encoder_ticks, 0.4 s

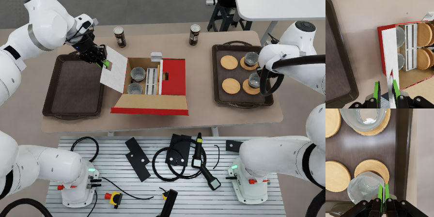R joints 3 -23 -18 -151 -7 132 -2, 388 -521 80, -1 0 -100, -10 -100 0, 6. L joints -11 -20 0 -132 -26 111 4, 418 238 220, -10 -39 -92, -7 -92 39, 25. Camera -151 -9 959, 42 0 -91, -4 -100 -1
2078,1785,1843,333,1963,3547,2022,6,1925,1822,2043,547,1756,3306,2094,25

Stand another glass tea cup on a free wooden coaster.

2079,1805,1842,314,1965,3588,2021,0,1925,1822,2043,547,1756,3306,2094,25
